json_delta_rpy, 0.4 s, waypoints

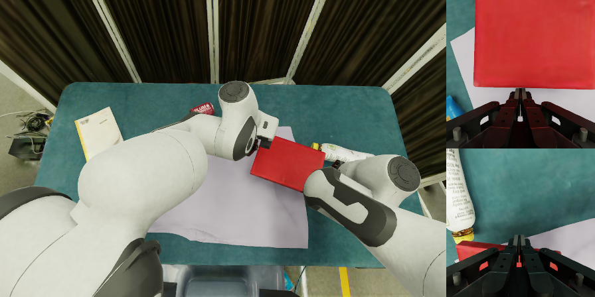R 449 -323 108, 20 6 -98, -94 30 -18, 1. L 558 -94 106, 2 -26 -96, -96 28 -9, 1. Camera 231 -1 868, 38 2 -93, 7 -100 1

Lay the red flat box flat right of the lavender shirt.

{"right": {"position": {"x": -30.1, "y": -31.8, "z": 6.6}, "rotation": {"roll": 0.9, "pitch": -1.6, "yaw": 1.1}, "grip": 0.00}, "left": {"position": {"x": -52.5, "y": -80.6, "z": 5.3}, "rotation": {"roll": -1.6, "pitch": 0.7, "yaw": 0.6}, "grip": 0.00}}
